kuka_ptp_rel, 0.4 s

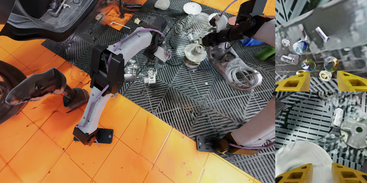R joints -2 124 101 -32 -19 -25, 549 -270 113, 55 32 -78, 50 -87 0, 23. L joints -31 147 131 -52 0 90, 501 12 40, 33 -19 -93, -79 47 -38, 33. Camera 75 68 565, 30 5 -95, 7 -100 -3

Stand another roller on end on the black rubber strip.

R: GRIP(22.8)
L: PTP_REL {A1 0.03, A2 -0.13, A3 -0.33, A4 0.37, A5 0.02, A6 0.03}
L: GRIP(33.0)
